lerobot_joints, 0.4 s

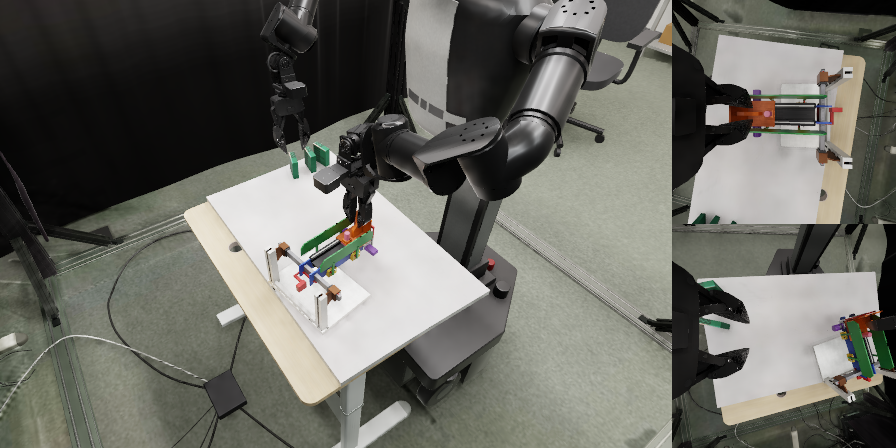R joints -30 -95 59 -130 -24 31 41, 278 -341 203, 4 26 -97, 99 -14 1, 49. L joints -78 25 -112 -117 157 -20 72, 289 -2 175, 3 1 -100, 16 -99 0, 21. Camera 788 645 964, -40 -59 -70, -83 56 0
{"right_j1.pos": -30.0, "right_j2.pos": -94.8, "right_j3.pos": 59.4, "right_j4.pos": -130.2, "right_j5.pos": -23.7, "right_j6.pos": 31.0, "right_j7.pos": 41.4, "right_grip.pos": 53, "left_j1.pos": -78.3, "left_j2.pos": 25.2, "left_j3.pos": -111.8, "left_j4.pos": -117.3, "left_j5.pos": 157.4, "left_j6.pos": -19.9, "left_j7.pos": 72.3, "left_grip.pos": 23}

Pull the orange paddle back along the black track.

{"right_j1.pos": -30.0, "right_j2.pos": -94.8, "right_j3.pos": 59.4, "right_j4.pos": -130.2, "right_j5.pos": -23.7, "right_j6.pos": 31.0, "right_j7.pos": 41.4, "right_grip.pos": 53, "left_j1.pos": -77.7, "left_j2.pos": 24.3, "left_j3.pos": -113.4, "left_j4.pos": -115.4, "left_j5.pos": 157.3, "left_j6.pos": -19.5, "left_j7.pos": 70.2, "left_grip.pos": 24}
